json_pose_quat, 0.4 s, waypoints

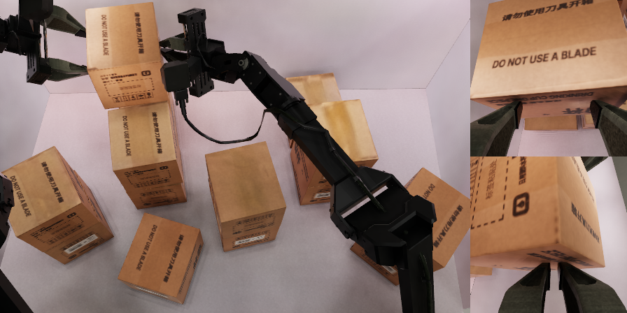R 540 134 382, 52 78 -35, 49 7 87, 6. L 517 279 390, 24 -70 -68, -97 -16 -18, 69. Camera 11 1 985, 44 0 -90, 0 -100 0
{"right": {"position": [0.540, 0.134, 0.382], "rotation": [0.059, 0.381, 0.729, 0.566], "gripper": 0.006}, "left": {"position": [0.517, 0.279, 0.390], "rotation": [0.192, 0.675, -0.619, 0.353], "gripper": 0.069}}

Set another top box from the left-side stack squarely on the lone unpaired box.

{"right": {"position": [0.398, 0.146, 0.387], "rotation": [-0.007, 0.329, 0.734, 0.594]}, "left": {"position": [0.412, 0.237, 0.395], "rotation": [0.194, 0.649, -0.656, 0.332]}}
